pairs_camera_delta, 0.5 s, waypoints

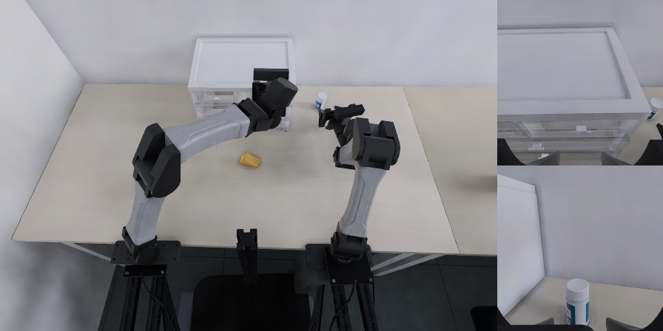R 305 -213 1050, -21 -88 43, 98 -19 9, 62. L 63 -194 870, 5 -58 81, 100 3 -4, 48. Camera 876, -2 -48 -87

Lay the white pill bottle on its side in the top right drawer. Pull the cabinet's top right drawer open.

R: grip=-1 | L: position x=+1 y=+4 z=+10 rotation rx=-0.1 ry=-1.3 rz=-0.3 grip=-1
